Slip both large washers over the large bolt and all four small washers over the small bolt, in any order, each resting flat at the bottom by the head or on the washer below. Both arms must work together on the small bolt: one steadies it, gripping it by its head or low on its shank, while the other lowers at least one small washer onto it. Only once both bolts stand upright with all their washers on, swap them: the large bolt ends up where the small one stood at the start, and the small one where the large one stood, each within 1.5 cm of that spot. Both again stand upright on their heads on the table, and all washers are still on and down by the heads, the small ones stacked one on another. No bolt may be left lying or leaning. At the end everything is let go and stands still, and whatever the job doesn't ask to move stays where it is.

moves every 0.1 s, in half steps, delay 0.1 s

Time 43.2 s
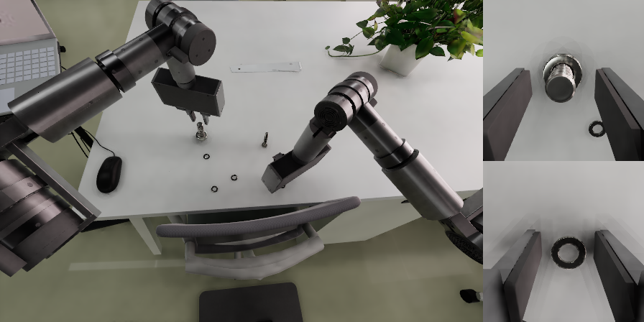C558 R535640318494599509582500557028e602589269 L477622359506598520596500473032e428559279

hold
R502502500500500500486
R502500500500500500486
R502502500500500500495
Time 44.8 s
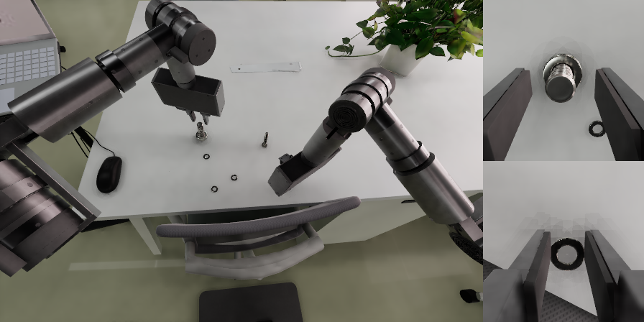C558 R537635314493599510582500558018e605590268 L477622359506598520596500473032e428559279

hold
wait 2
R499496510e496496504
R491488539502500502500e485486511
R482476573506502504500e472470522
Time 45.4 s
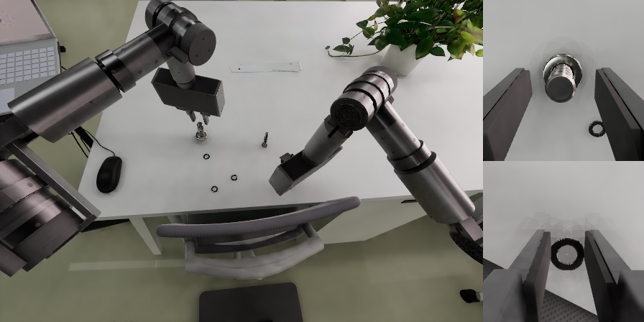C558 R538634316493599510582500558018e604589269 L477622359506598520596500473032e428559279

R476466596505502506500e461458529
R473460606505500506500e451446532
R469458604505496506500e447438534
R466462591504492504500e445432531
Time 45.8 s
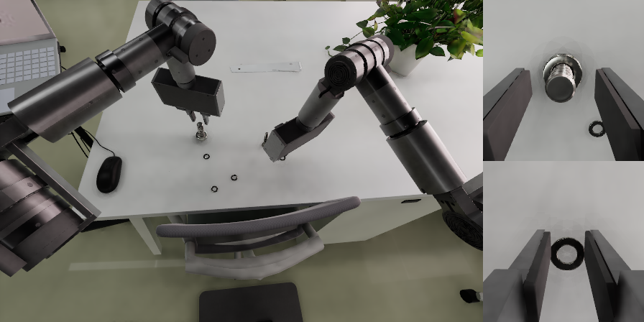C558 R534628337489598514582501558018e596580275 L477622359506598520596500473032e428559279

R466468573502492502500e446432526
R463474553500490502500e450436520
R465482535500488502500e459444515
R470486520500488500500e469458509
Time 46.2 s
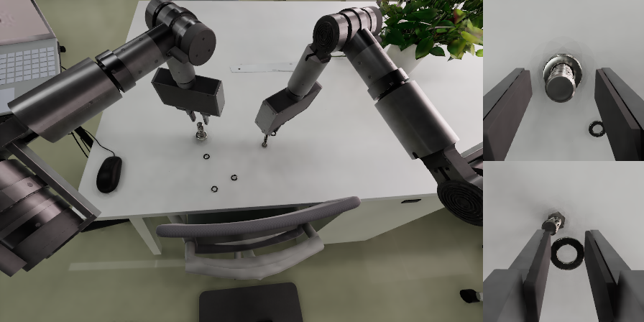C558 R527623352487598515577501564018e586567280 L477622359506598520596500473032e428559279

R481492508500492500500e482474504
R490494501e494490501
hold
hold
